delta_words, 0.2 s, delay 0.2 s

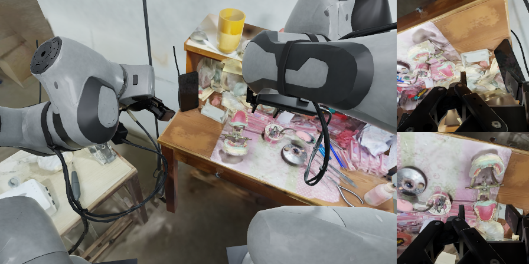R 213 500 460, -2 99 15, -97 -5 22, 55. L -61 512 466, 46 78 42, -68 0 74, 55. Camera 736, 5 80 60, 100 -6 0

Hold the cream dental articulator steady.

R left 6 down 34 away 5 tipnear 4 cw 4 tipleft 1 close 10 L right 45 down 38 away 20 tipaway 2 cw 11 tipright 1 close 10
